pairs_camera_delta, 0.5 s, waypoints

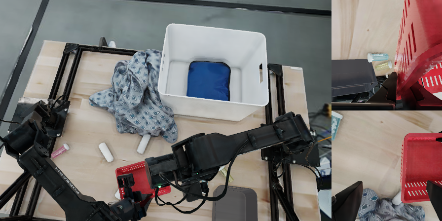R 31 177 640, -17 39 91, -94 21 -26, 64. L -49 265 684, 62 -7 78, -25 -96 11, 3. Camera 873, 2 -36 -93

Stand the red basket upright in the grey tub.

R: position x=-12 y=+9 z=+13 rotation rx=-0.2 ry=+0.1 rz=+0.2 grip=-16 | L: position x=+0 y=+0 z=+0 rotation rx=+0.1 ry=+0.1 rz=+0.0 grip=-3
